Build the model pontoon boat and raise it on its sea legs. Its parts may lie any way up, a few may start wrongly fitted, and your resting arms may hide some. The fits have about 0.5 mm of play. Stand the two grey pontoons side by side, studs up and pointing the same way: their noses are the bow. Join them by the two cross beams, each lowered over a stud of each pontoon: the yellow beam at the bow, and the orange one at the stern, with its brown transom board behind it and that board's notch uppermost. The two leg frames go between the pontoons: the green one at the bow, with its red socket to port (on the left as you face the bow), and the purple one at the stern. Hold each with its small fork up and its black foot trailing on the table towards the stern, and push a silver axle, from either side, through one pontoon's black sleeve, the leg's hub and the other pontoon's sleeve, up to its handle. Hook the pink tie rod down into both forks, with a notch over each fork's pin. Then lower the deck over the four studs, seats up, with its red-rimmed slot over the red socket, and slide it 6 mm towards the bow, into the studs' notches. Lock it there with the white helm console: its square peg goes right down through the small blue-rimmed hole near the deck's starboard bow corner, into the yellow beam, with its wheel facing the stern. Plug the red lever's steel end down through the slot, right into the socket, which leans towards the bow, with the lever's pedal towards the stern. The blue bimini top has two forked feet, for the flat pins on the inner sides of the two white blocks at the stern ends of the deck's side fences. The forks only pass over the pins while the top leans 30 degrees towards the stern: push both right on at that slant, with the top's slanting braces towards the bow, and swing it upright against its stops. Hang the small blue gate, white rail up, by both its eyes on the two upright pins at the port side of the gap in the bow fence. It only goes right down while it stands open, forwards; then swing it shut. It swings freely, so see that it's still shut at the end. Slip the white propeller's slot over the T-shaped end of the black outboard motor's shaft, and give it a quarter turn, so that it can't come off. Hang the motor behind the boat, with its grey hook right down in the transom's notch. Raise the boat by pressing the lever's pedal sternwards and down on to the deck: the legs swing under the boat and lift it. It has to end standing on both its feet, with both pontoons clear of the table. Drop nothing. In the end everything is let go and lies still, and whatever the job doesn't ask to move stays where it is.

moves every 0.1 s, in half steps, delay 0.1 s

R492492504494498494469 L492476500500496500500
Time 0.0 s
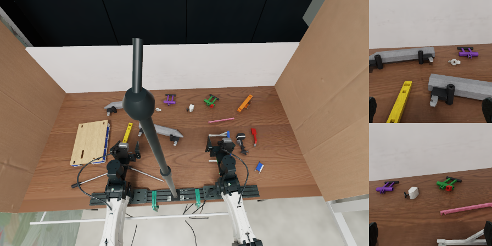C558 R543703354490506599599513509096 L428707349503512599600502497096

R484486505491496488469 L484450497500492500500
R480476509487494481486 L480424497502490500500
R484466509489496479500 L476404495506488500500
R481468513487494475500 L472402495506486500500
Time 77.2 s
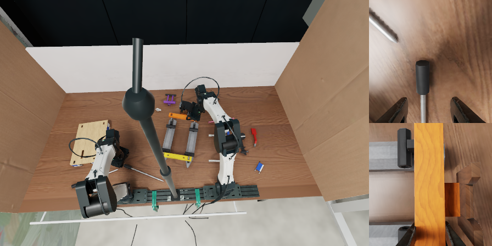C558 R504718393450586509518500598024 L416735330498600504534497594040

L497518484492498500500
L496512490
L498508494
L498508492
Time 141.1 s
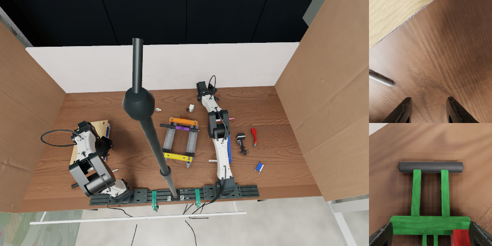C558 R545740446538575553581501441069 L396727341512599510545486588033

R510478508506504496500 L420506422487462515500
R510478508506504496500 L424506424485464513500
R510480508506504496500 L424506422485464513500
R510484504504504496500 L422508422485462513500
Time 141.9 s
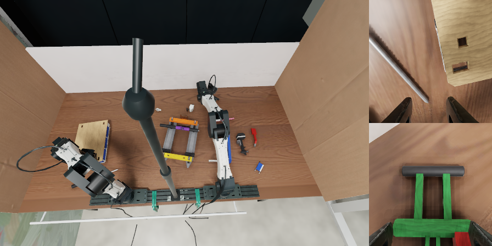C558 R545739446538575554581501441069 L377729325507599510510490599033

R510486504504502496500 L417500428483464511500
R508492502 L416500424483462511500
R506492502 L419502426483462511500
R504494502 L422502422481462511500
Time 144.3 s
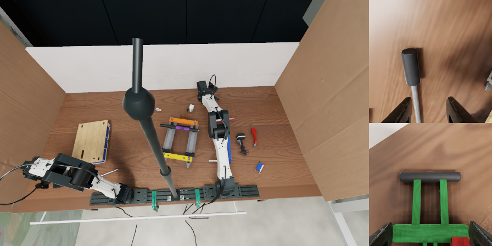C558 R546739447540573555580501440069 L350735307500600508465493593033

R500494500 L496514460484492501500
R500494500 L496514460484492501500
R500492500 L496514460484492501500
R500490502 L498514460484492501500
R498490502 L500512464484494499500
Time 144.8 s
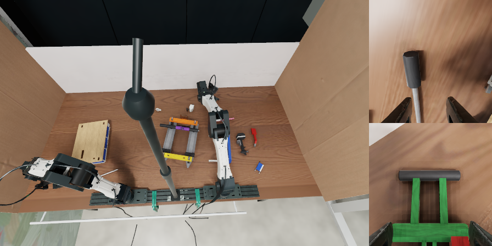C558 R546739447540573555580500440069 L349736306499600507464493593033

R500490502 L500510468486494499500
R500490502 L499510470486494499500
R500490502 L499508470486496499500
R500490502 L499508470486496499500
R498490502 L499508470488496499500
R500490502 L499508472488496499500
R500490502 L499508472488496499500
R498490502 L499508472488496499500
R498490502 L499508472488496499500
R500490502 L499508472488496499500
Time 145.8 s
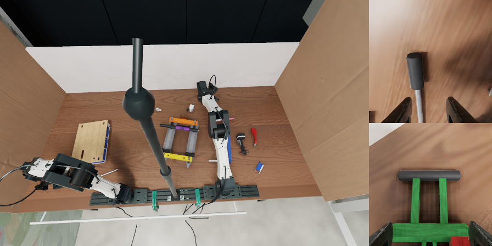C558 R546739447540573555580500440069 L349736305499600506463495593033

R500490502 L501508476488496499500
R498490502 L501506484492498500500
R498490502 L502504490
R498490502 L502504494
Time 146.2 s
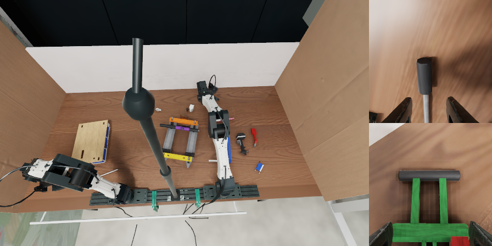C558 R546739447540573555580500440069 L349737303499600502462498593033

R500490502 L502504494
R500490502 L502502496
R511510517500500502500 L505530488496496500507
R521526529 L507550484494494500507
R526536537500500504500 L511558481492494496500
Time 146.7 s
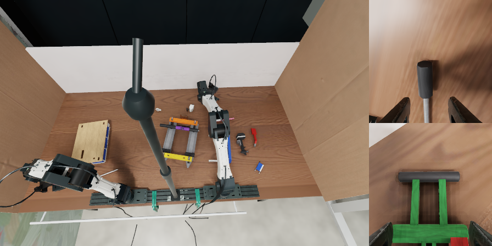C558 R548736449541572557580502440069 L349740302498600501462499592039

R521570529494498504500 L511552486494494496500
R511590517488496503500 L504542490
R501586512488494503500 L502534494
R497570514490494504500 L502528494
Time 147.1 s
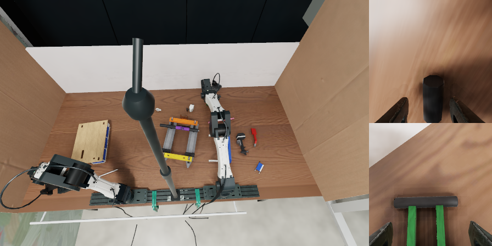C558 R552739453541571557579503439069 L350747300499600499460501592039

R497558512492496504500 L502524494
R500556510494496504500 L502522494
R496556504492496504500 L502514496
R492550502494498502500 L498504502500500500500
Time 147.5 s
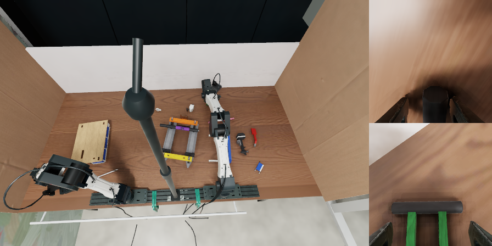C558 R553741455541572557579503439069 L350751300500600499460501592039

R488542501 L492498506502502502500
R488542499 L492498506
R488542501 L492498506
R488542501 L492498506
R488542499 L492498506
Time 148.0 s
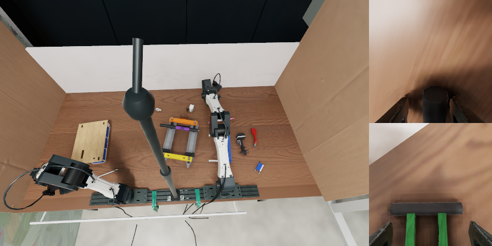C558 R553741455541572557579503439069 L350751300500600499460501592039

R488546497494498502500 L492498506
R488548497494498502500 L492498506
R488548497492498502500 L492498506
R488550495492498502500 L494498506
R488548495492498502500 L492498506
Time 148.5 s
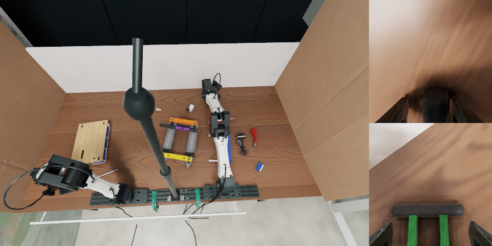C558 R553741455541571557579503439069 L349751300499600499460501592039

R488548497492498502500 L494498504
R488550497492498502500 L496498502
R488548497494498502500 L496498502
R488550497494498502500
R488550495492498502500
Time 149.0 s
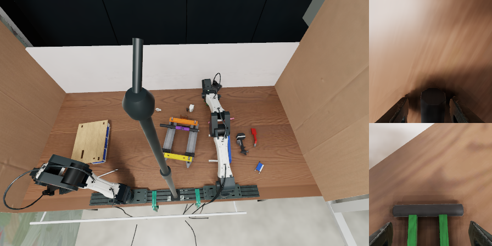C558 R553740456541571558579504439069 L349751300499600499460501592039

R488552493492498502500 L496498502
R488552493492498502500
R488552493492498502500
R488552493490498502500
R488552493490498502500
R488552493492498502500
R488550495492498502500
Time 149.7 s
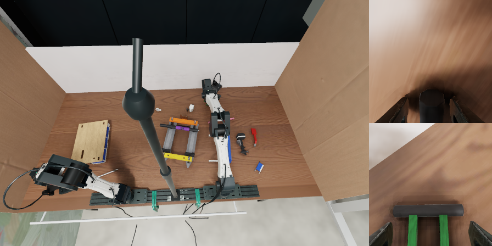C558 R553741455541571557579504439069 L349751301499600499460500592039

R488550495492498502500
R488550495492498502500
R488552495492498502500
R488552495492498502500
R482538497494498502500
R476524501498500502500
R474534499496500502500
R474542499494500502500
R472552499494498502500
R470562499492498502500
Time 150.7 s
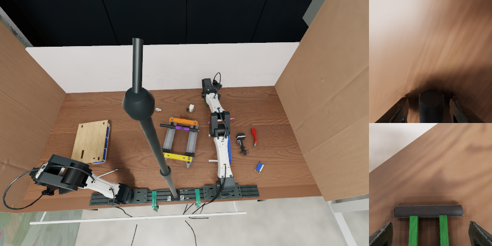C558 R553740456541571557579504439069 L348751301499600499460500592039

R472570495490498502500
R480564495490498502500
R488552493492498502500
R494544496494500500500
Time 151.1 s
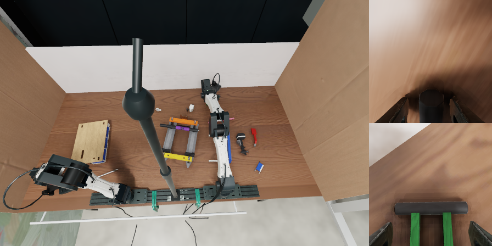C558 R552742456541572557579503439069 L348751301499600499460500592039

R496542494494500500500
R494544494492498500500
R492544494492498500500
R490544494492498500500
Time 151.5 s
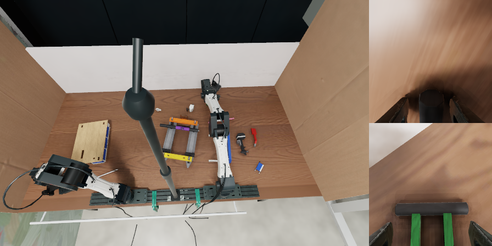C558 R552742456541571557579503439069 L348751301499600499460500592039

R490544494492498500500
R490544494492498500500
R490544494492498500500
R490544494492498502500
R492542494492498500500
R494536494494500500500
R494528496
R496526496
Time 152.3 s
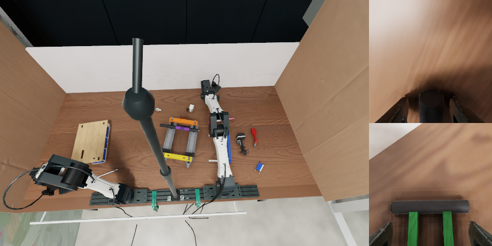C558 R552744455541572556579502439069 L348751301499600499460500592039

R496524496
R496526496
R496526496
R496526496
R496526496
R496524496
R496526496
R496526496
R496526496
R496526496
R496524496
R496526496
R496526496
R496524496
R486526497496496502500
R478528499494494504500
R476534497494494504500
R476538497494494504500
R476534499494494504500
R488524497496498502500
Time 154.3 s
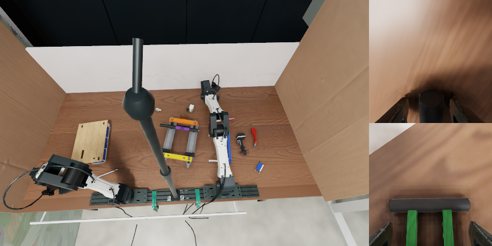C558 R552745455541573555579502439069 L348751301499600499460500592039

R500514500498500500500
R498510500
R498510500
R496510500
R496510500
R496510500
R496510500
R496510500
R496510500
R496510500
R498510500
R498510500
R498510500
R498510500
R498510500
R498508500
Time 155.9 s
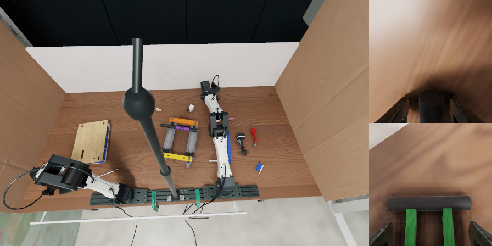C558 R552747455541573555579501439069 L348751301499600499460500592039

R498504500
hold
hold
hold
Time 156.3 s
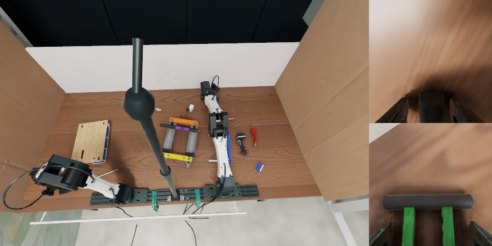C558 R552748455541574554579501439069 L348751301499600499460500592039

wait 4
R498498502502500500460 L500500500500500500461
R498498502502500500460 L502500500500500500461
R500500498500500500460 L500500500500500500484
R500502496498500500460 L500500500500500500484
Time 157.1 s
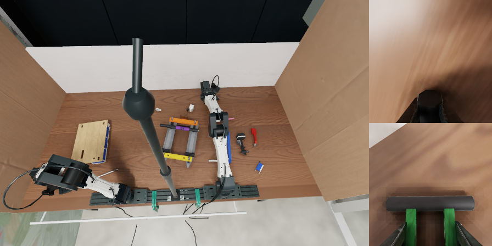C558 R552747455541573555579502439042 L348751301499600499460500592017

R498502496498500500460 L500500500500500500484
R498502496498500500460
R500502496
R498500496
R498502496
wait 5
R494474498500500502490 L500454510502502502490
R488446497502498504490 L501406522504502504490
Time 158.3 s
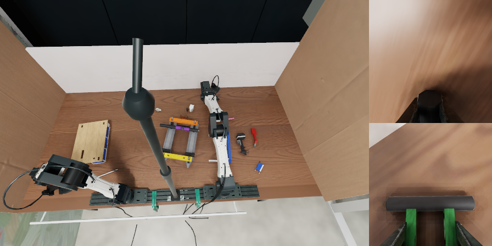C558 R552747455541573554579501439042 L349750300500600499460501592018

R482418501506498504490 L516384547504508508490
R478394507510496506490 L531388570506516510490
R467372484506494508490 L558412581504518504490
R458354464504492510490 L570428581502518500490
